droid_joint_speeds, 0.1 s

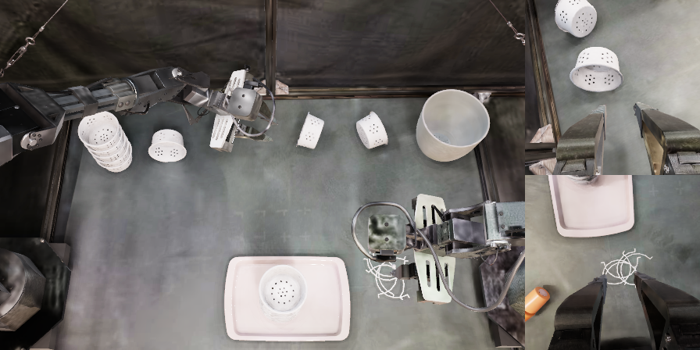R joints -4 -26 44 -1 52 2, 25 -190 157, 3 32 -95, 100 -8 1, 26. L joints 48 30 8 -69 40 122, 308 4 67, -10 -76 -64, -92 31 -23, 28. Camera -172 11 955, 40 1 -92, 0 -100 -1

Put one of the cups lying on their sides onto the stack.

[0.00, 0.00, 0.00, 0.00, 0.00, 0.00, 0.57, -0.02, 0.05, -0.04, -0.02, -0.02, 0.01, 0.56]
